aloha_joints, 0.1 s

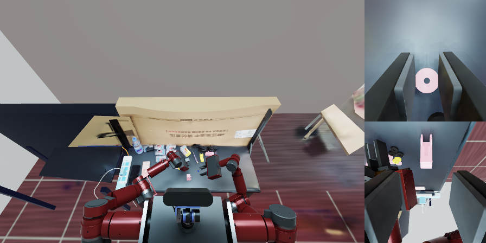R joints 134 -108 72 89 42 -108 -42, 366 -113 158, 0 70 -72, -100 0 0, 37. L joints -125 -117 141 -48 -20 63 17, 485 -1 18, 16 -42 -89, -94 -35 0, 18. Camera -90 5 1241, 65 2 -76, 2 -100 -2
[-2.181, -2.035, 2.461, -0.834, -0.348, 1.105, 0.297, 0.23, 2.335, -1.886, 1.259, 1.554, 0.725, -1.881, -0.729, 0.47]

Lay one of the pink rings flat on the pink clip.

[-2.153, -2.013, 2.484, -0.977, -0.329, 1.206, 0.245, 0.21, 2.335, -1.886, 1.259, 1.554, 0.725, -1.881, -0.729, 0.46]
